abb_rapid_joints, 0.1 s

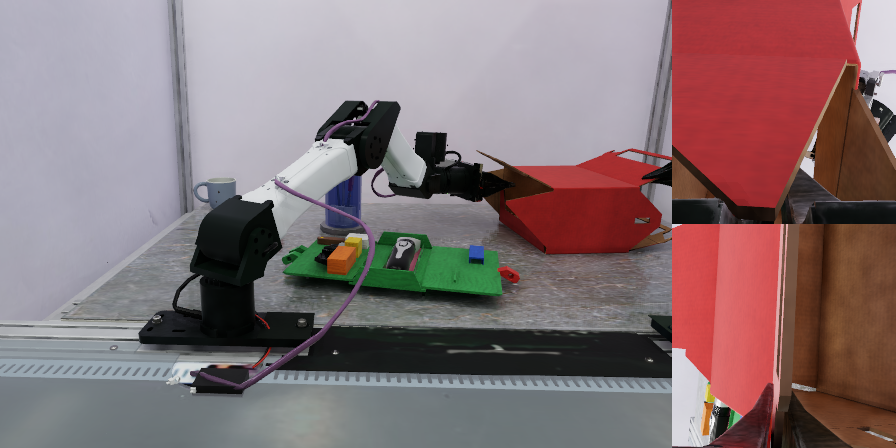R joints -37 108 64 -8 -73 19, 388 -386 140, 71 67 -22, 7 -38 -92, 3. L joints -31 161 126 31 35 -86, 527 -166 97, 39 -92 -7, 0 -7 100, 0. Camera -551 157 300, 96 4 -26, 4 -100 0
T_ROB_R: MoveAbsJ [-37.0,108.4,63.6,-8.4,-73.5,18.9], vmax, fine, tool0;
T_ROB_R: g_MoveTo 2.6;
T_ROB_L: MoveAbsJ [-31.5,161.0,125.8,30.7,35.1,-85.7], vmax, fine, tool0;
T_ROB_L: g_MoveTo 0.0;

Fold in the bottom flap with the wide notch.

T_ROB_R: MoveAbsJ [-36.9,108.4,63.6,-8.5,-73.3,19.0], vmax, fine, tool0;
T_ROB_R: g_MoveTo 0.0;
T_ROB_L: MoveAbsJ [-31.8,162.0,125.6,30.6,35.4,-86.1], vmax, fine, tool0;
